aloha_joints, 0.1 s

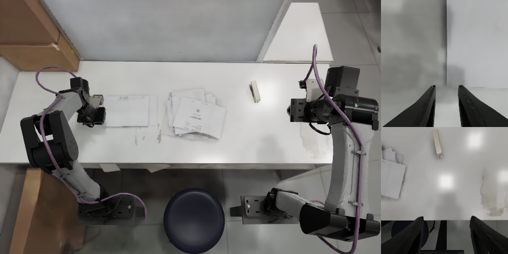R joints -10 75 88 -78 -5 -9, 277 -343 298, 42 1 -91, -1 -100 -2, 51. L joints 13 113 70 -45 0 12, 346 387 33, 5 1 -100, 1 -100 -1, 25. Camera -28 8 952, 36 -2 -93, -1 -100 1
[0.225, 1.965, 1.227, -0.786, 0.000, 0.215, 0.28, -0.181, 1.312, 1.531, -1.363, -0.090, -0.149, 0.57]

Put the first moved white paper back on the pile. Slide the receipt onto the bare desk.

[0.215, 1.937, 1.245, -0.821, 0.011, 0.211, 0.29, -0.047, 1.311, 1.435, -1.300, -0.016, 0.021, 0.29]
